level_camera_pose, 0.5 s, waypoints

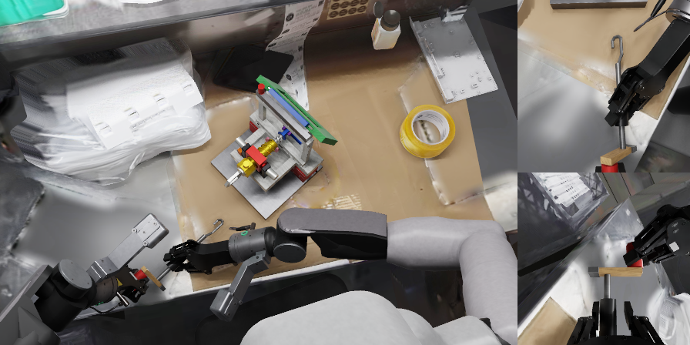R -169 1065 150, -89 45 -9, -44 -78 46, 30. L -235 1035 116, 20 96 20, 69 0 -72, 20. Camera 1099, 0 95 30, 100 0 0
R458766287411545491456422546030 L441759279520596520569500428020

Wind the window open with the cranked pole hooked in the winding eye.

R463761282411545491456423546029 L439761282520596520569500428000
